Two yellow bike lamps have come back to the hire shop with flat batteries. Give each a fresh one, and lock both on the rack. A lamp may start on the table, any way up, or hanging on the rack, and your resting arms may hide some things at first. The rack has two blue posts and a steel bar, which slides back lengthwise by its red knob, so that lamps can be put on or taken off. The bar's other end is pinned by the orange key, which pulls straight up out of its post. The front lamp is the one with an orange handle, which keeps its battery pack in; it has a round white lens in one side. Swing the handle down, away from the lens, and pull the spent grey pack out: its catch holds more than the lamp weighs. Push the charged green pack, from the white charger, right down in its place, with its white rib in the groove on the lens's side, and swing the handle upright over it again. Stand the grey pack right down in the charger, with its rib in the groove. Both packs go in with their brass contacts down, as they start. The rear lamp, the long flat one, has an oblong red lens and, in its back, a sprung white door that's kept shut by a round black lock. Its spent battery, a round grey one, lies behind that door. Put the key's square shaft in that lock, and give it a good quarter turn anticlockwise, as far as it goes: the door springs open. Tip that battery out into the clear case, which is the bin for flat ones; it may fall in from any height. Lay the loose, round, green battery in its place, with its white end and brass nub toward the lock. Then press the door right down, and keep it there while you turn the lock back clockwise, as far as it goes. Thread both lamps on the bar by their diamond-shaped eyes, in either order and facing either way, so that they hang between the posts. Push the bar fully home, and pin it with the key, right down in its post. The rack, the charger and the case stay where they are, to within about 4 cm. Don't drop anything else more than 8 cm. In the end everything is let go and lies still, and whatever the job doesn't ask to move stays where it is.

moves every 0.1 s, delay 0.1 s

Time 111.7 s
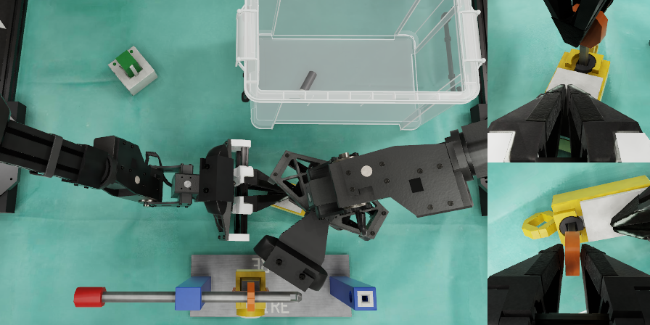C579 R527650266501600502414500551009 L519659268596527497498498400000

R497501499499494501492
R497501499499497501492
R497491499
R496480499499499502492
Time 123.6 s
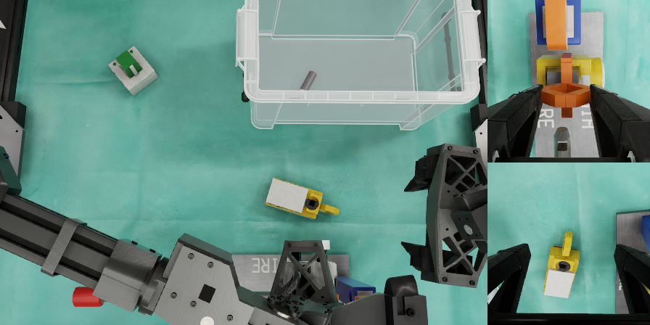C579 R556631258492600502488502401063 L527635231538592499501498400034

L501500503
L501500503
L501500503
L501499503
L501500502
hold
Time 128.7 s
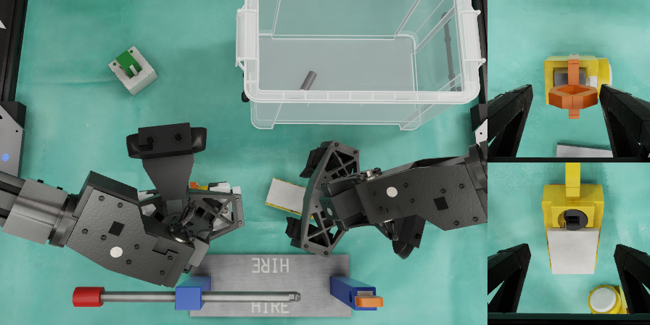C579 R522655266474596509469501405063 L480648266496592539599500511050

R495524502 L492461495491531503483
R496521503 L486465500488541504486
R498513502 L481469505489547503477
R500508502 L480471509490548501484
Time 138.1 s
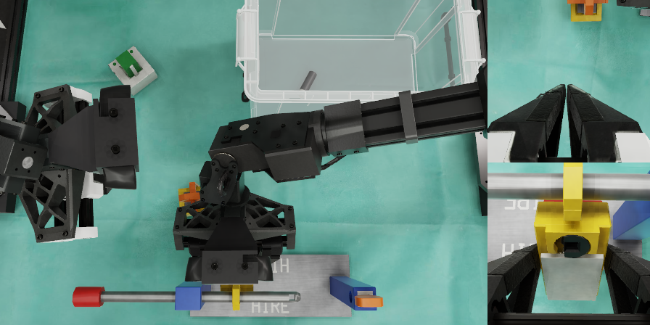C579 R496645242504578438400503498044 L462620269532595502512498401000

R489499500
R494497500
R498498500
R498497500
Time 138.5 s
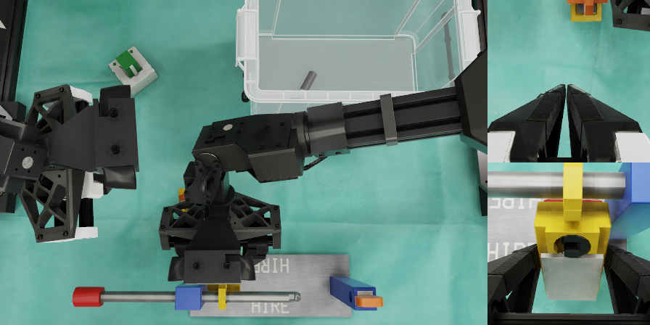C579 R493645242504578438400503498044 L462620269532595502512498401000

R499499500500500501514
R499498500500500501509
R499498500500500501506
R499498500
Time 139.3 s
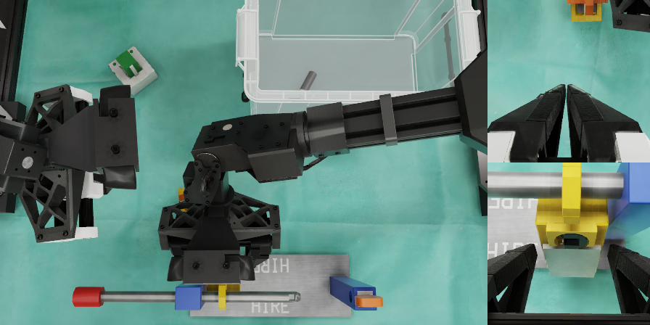C579 R493645242504578438400503498053 L462620269532595502512498401000

R508480522502506498500
R517476530505511497500
R527486532510524498500
R532498529515534499500
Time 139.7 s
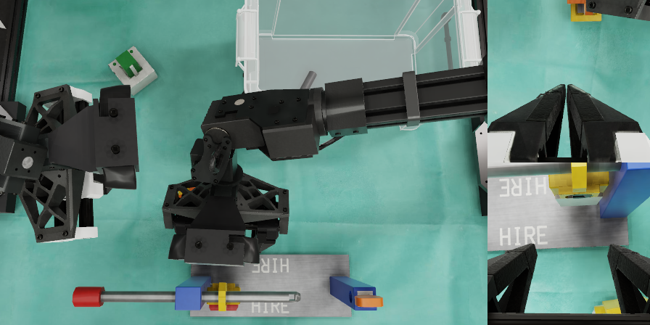C579 R497639251497582442401505512053 L462620269532595502512498401000

R529507524515540505505
R526510519515539510505
R520511515511538516505
R515510514508537520500
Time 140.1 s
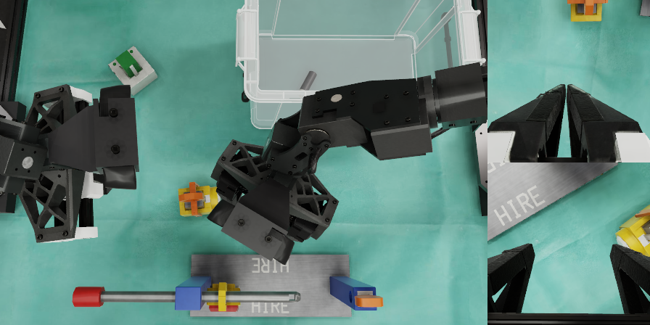C579 R505639259469587463417494555057 L462620269532595502512498401000

R508509513502531522500
R504509511498525522500
R502510509495521519500
R501511510495519515500
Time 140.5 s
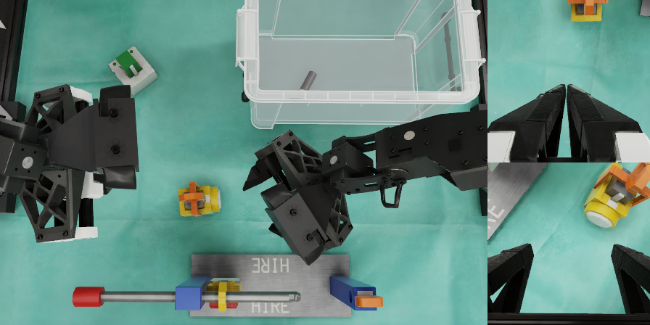C579 R507641263437575482448476582059 L462620269532595502512498401000

R501508504495511511500
R498509504491509513505
R495512505489510517505
R486516506484510521500
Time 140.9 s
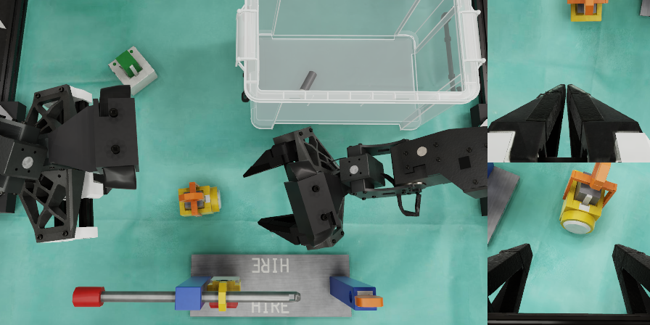C579 R505641266419557489473481594063 L462620269532595502512498401000

R478518508479511522500
R473522508482507518500
R471524506487504513500
R476523502494501507500
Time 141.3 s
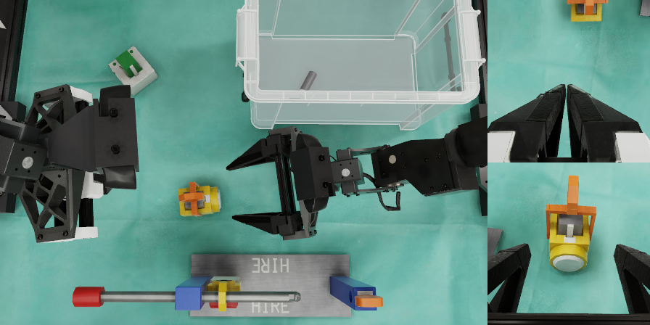C579 R495647269407535489488499599063 L462620269532595502512498401000

R483522498498499503500
R492516497
R498510497
R501507499
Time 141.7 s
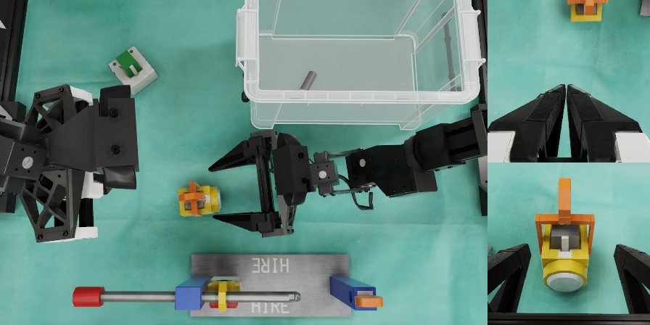C579 R491651268406532488488500599063 L462620269532595502512498401000

R502506499
R502507499
R502506499
R502505499
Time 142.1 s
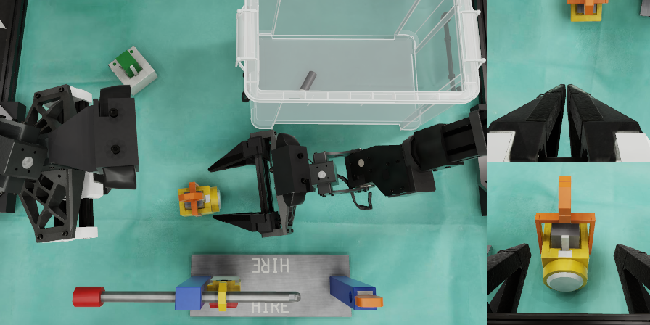C579 R491652268406532488487500599063 L462620269532595502512498401000

R501503499
R501503500
R501502500
hold
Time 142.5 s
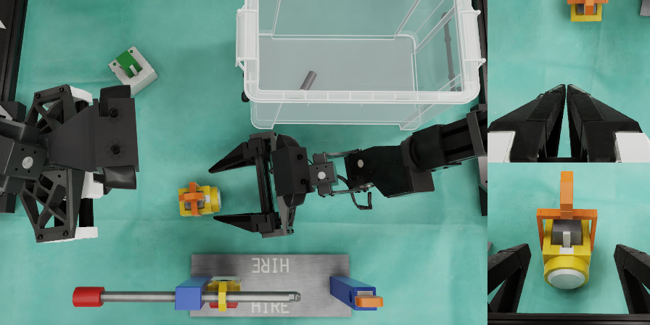C579 R491653268406532488487500599063 L462620269532595502512498401000

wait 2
R499506498500500498500 L507504498
R498511496500500496500 L514508497
R493517495500500496500 L528518494500500499500
R488520495 L540524492
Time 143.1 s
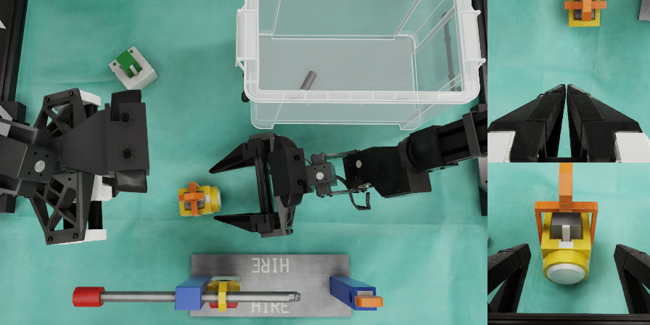C579 R491655268407534488487500599063 L465622268532595502512498401000

R488518494 L542526492499499498500
R489513494 L540524493499499497500
R493506494 L530517495499499497500
R496502494 L523512497
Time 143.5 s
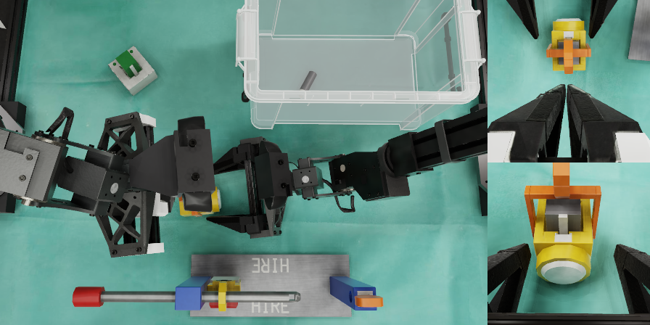C579 R487662268408536489488501599063 L480631264534594501511497401000

R498499495 L513506500
R498497494 L506502501
R499498495 L502499502
R499498495 L501499502
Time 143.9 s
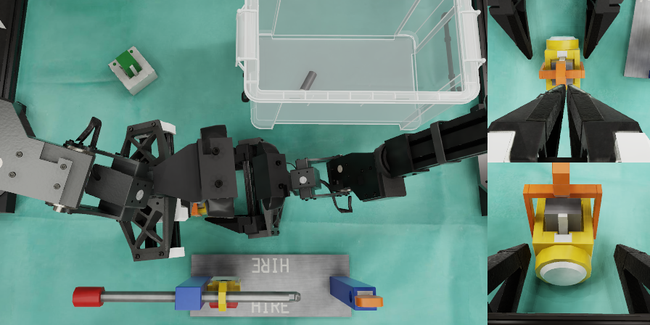C579 R487662268407536489488501599063 L483633263535594501511497401000

R499499494500499501467 L502498502
R500499497500499500467 L501499502
R499499499500500500479
R500500500500500500489
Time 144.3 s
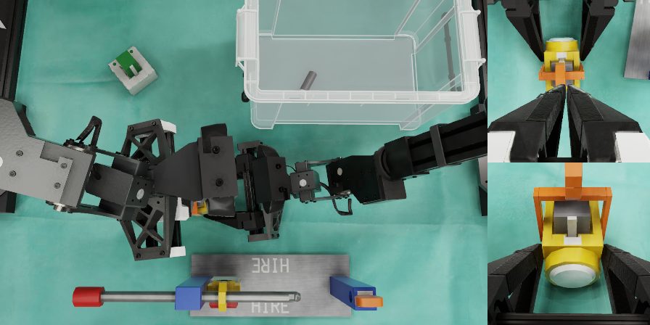C579 R487662267407536488487501599042 L483633264535594501512497401000

R500500500500500500489
R500500500500500500489
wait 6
L505507502
L510513504501499501500
L517527507502498502500
L522534508502499503500
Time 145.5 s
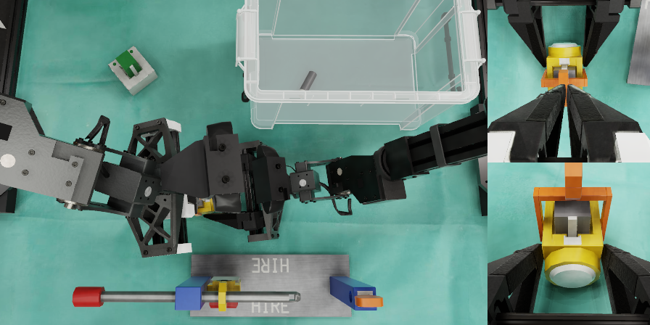C579 R487662267407536488487501599042 L486637265534594502513498401000

L517534505
L510531503
L496517499
L482508497
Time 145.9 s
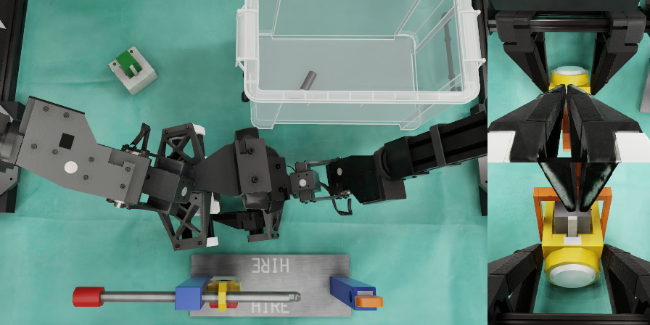C579 R487662267407536488487501599042 L490647267533594503514498401000

L473502496
L470497493
L468500491
L468504491
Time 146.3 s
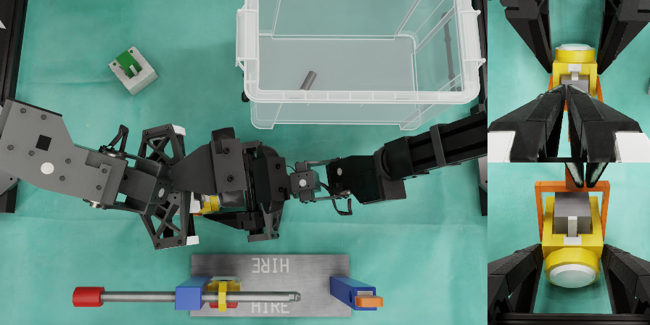C579 R487662267407536488487501599042 L483647267533594504515499401000

L470509492
L471514493
L474519493
L476523494
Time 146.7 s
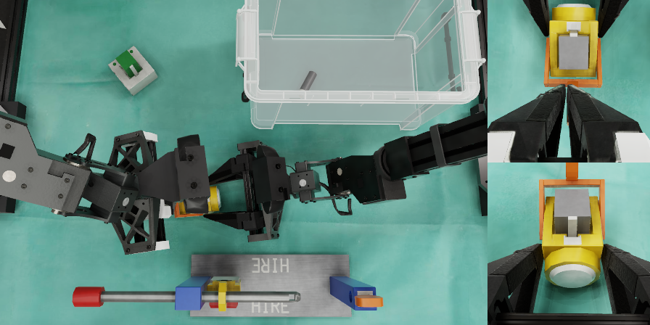C579 R487662267407536488487501599042 L473650265533594504516498401000

L482523495
L485521496
L489516497
L492511497
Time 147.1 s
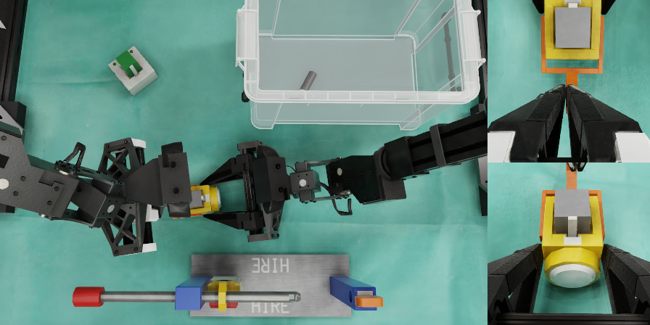C579 R487662267407536488487501599042 L469656264534594503515498401000

L494507497
L494506497
L494506498
L494506497
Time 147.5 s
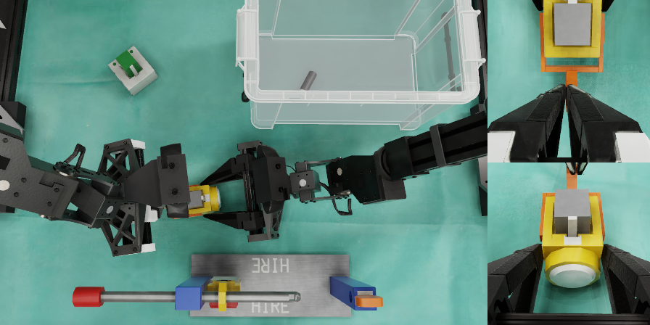C579 R487662267407536488487501599042 L468657264534594503515498401000

L496504497
L497503499
hold
hold
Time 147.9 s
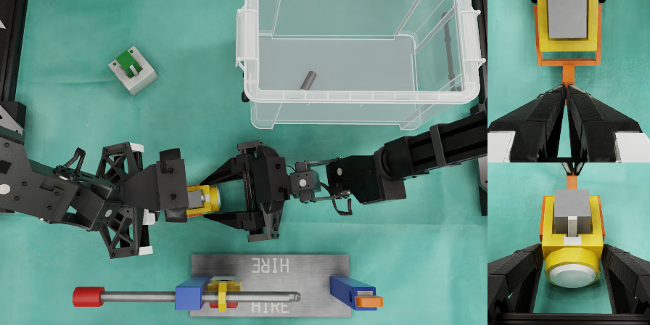C579 R487662267407536488487501599042 L467658264533594503514499401000

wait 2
L502491501500499500514
L503483501500499500506
L514479501500500499519
L526477501499500498514
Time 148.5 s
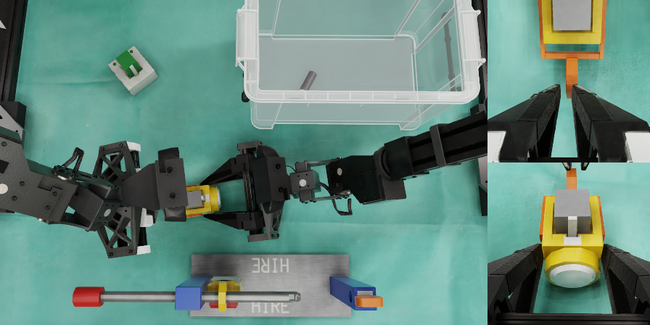C579 R487662267407536488487501599042 L467657264531595504514500401009

L533481503499499497531
L535485506500499498522
L531496507500499498513
L527505506
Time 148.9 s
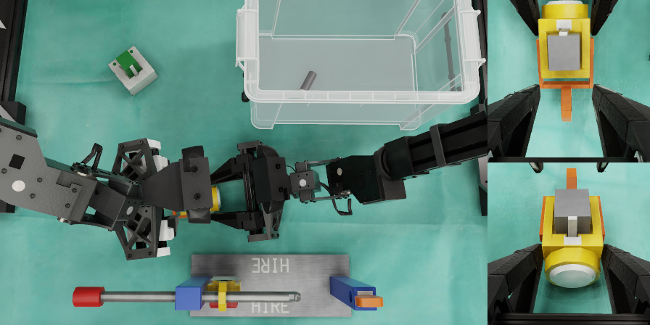C579 R487662267407536488487501599042 L475652264532595504513500401040

L518512504
L512513503
L509506503
L507501504
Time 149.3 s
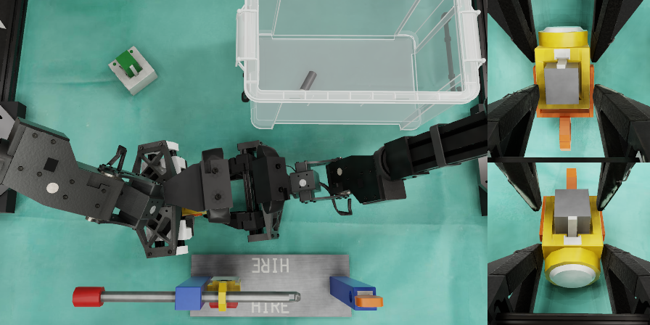C579 R487662267407536488487501599042 L480657264532595504513500401041

L505498504
L504497504
L504497505
L504497505
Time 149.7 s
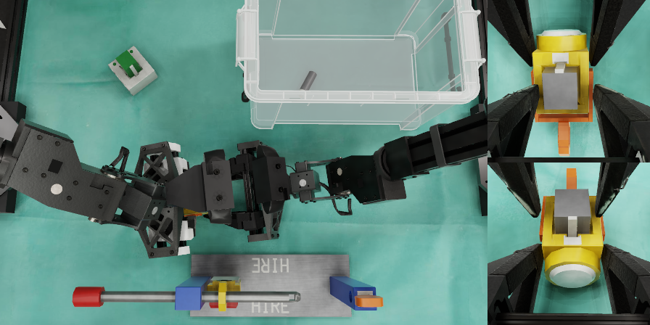C579 R487662267407536488487501599042 L480658264532595504513500401041

L504497503500499499471
L503497501500500499471
L503497500499500499482
L503497500499500499490
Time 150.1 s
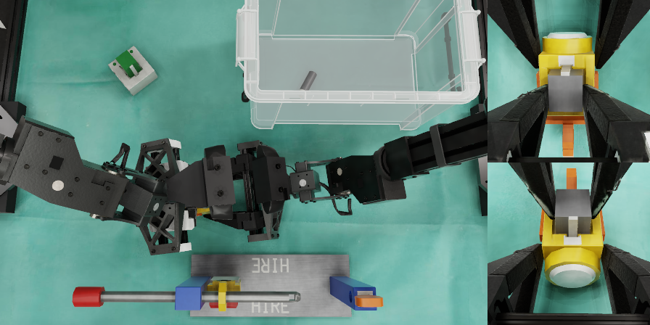C579 R487662267407536488487501599042 L480657265532595504514500401023

L502497500500500499490
L502497499500500499490
L502497500
L502498500
L502498500
L501498500
L502498500
L502497500
L501498500
L502498500
L501498500
hold
L501498500
L501498500
hold
L501498500
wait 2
L503487499499500498490
L506474498499500497490
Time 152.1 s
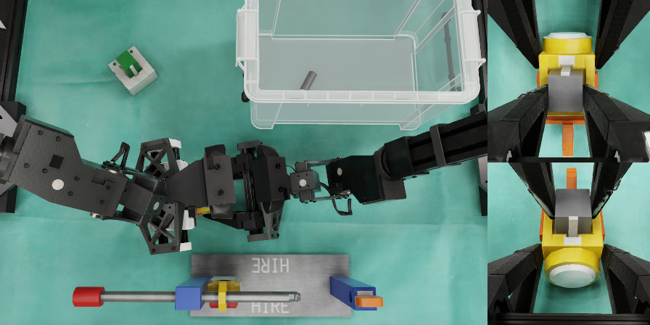C579 R486661267407535488487501599042 L480657265532594504514499401023

L505468499
L503469499
L496475503
L486484507500499504490
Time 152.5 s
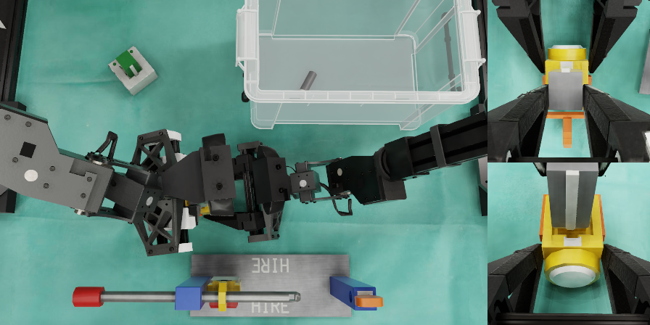C579 R487661266407535488487501599042 L483644265538592503514498401023

L470497523500499504490
L457507536499500504490
L446518547499500503490
L442522548499500501490
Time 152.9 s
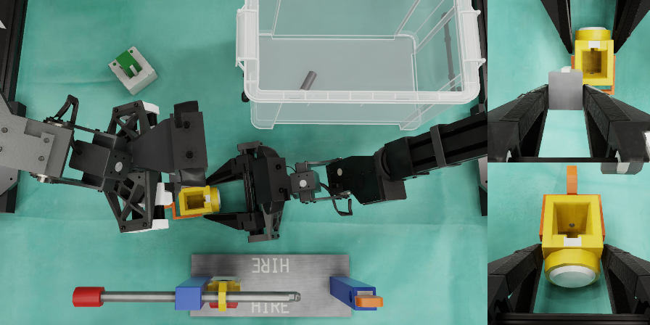C579 R487661266407535488487501599042 L476639274540592503513498401023

L445534543499499504490
L449544536499498508490
L463551521498498511490
L475551508498499510490
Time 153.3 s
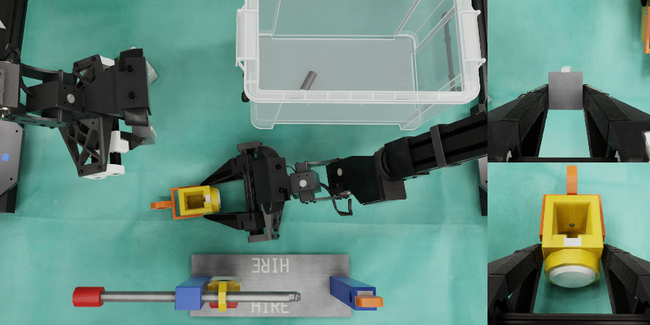C579 R487661266407535488487501599042 L462645290541591504513499401023

L483546499498500509490
L485538497498500508490
L486528496498499507490
L486521497498499507490
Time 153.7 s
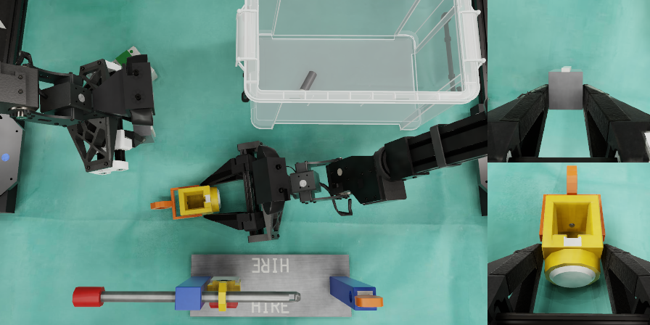C579 R487661266407535488487501599042 L460654292539592504513499401023

L485518496498500507490
L484517496498500507490
L485517496498500507490
L485517496498500507490
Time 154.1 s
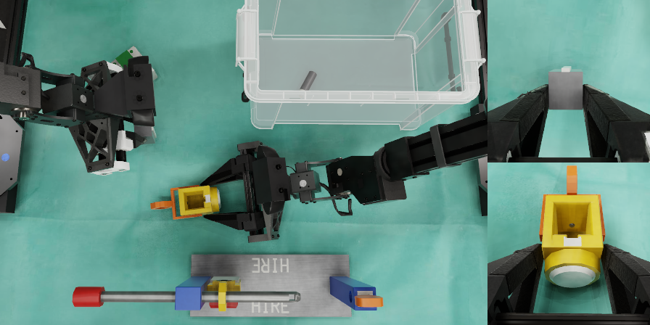C579 R487661266407535488487501599042 L459656292538593503514498401023

L489512498499500505524
L492508498499500504524
L495505498500500502517
L498502499
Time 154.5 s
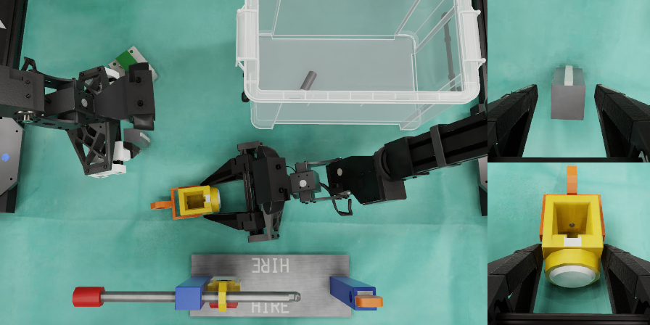C579 R487661266407535488487501599042 L456659291533594503514498401045

hold
hold
hold
hold
hold
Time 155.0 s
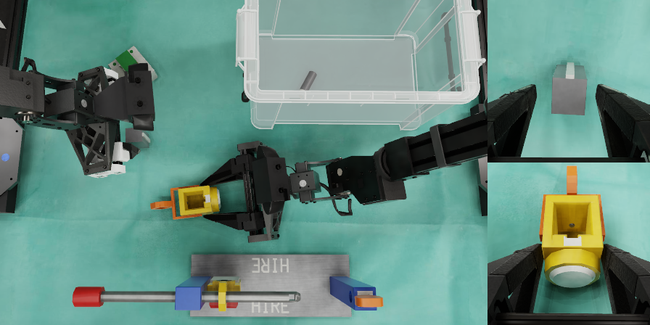C579 R487661266407535488487501599042 L456659291533594503514498401045

hold
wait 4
L500491501
L500483500
L500470505502505498500
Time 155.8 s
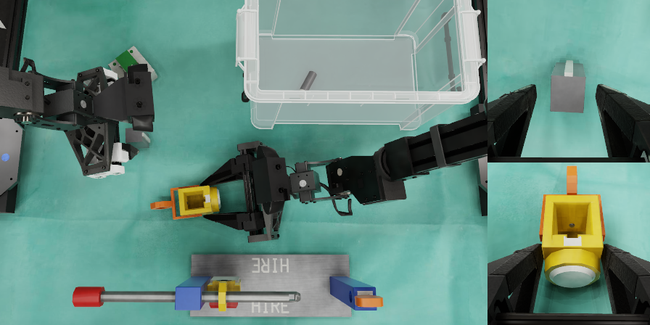C579 R487661266407535488487501599042 L455659291532595503514498401045

L503461511504511496500
L501466521505521499500
L500475530506528503500
L498485537503534506500
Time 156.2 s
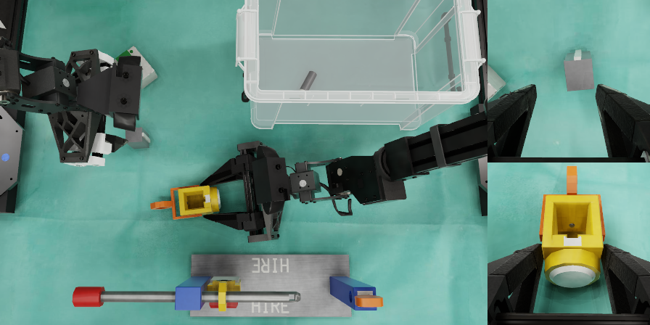C579 R487661266407535488487501599042 L454648296532595500487505401045

L497490540500538508500
L497496543495537505500
L496499543492536503500
L497499541491528498500
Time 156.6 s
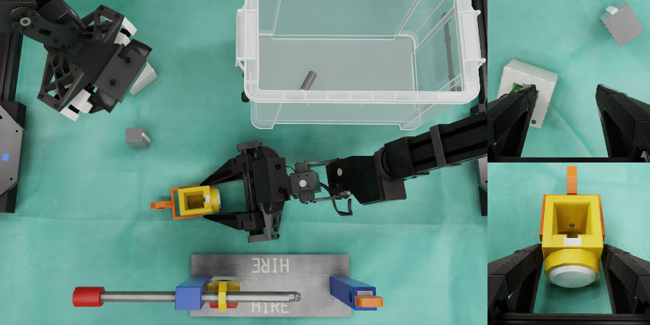C579 R487661266407535488487501599042 L452647308521597488444502417045

L497497540492522495500
L498501529494512495500
L500505518497504496500
L502503509
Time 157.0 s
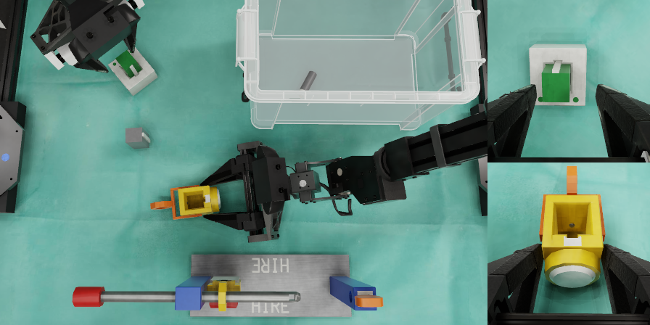C579 R487661266407535488487501599042 L450649320519595475424498435045

L502500505
L502497504
L502496504
L502496504
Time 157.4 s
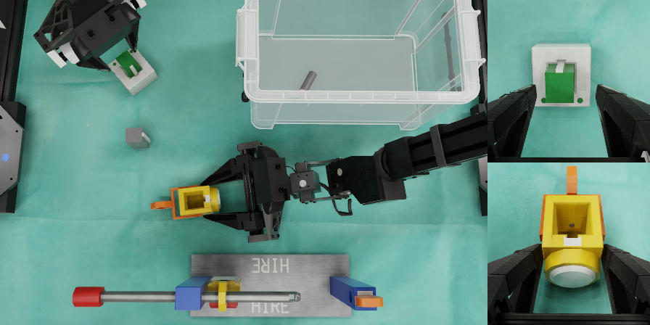C579 R487661266407535488487501599042 L450650320520595475424499435045

L502497503
L501497503
L501498502
hold
hold
